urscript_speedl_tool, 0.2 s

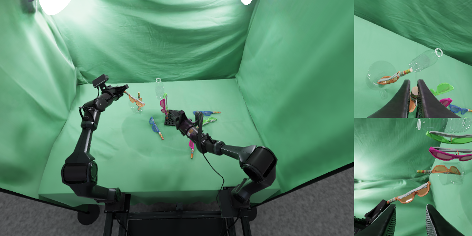R -27 793 510, -61 17 77, 7 98 -17, 28. L -285 726 619, 24 57 79, 86 -50 10, 9. Camera 1026, -1 85 53, 100 2 0

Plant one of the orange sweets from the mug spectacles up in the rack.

speedl(in_tool([0.000, 0.000, 0.000, 0.00, 0.00, 0.00]), a=5) # right
rq_move(184) # right
speedl(in_tool([-0.098, 0.054, -0.061, -0.29, 0.26, -0.56]), a=5) # left
rq_move(255) # left
